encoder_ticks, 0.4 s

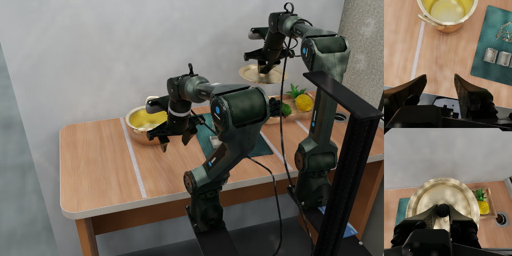R joints -4 96 -83 -2 55 2, 419 -186 191, 47 -4 -88, -9 -100 -1, 22. L joints 10 58 -32 -1 53 -2, 186 188 103, 29 5 -96, 22 -97 2, 60. Camera -690 379 734, 81 -23 -54, -27 -96 0
1997,3137,1101,2021,2677,2076,22,2161,2708,1679,2037,2650,2027,60

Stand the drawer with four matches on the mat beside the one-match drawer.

2079,3160,1093,2016,2662,2087,11,2346,2622,1714,1982,2645,2204,60
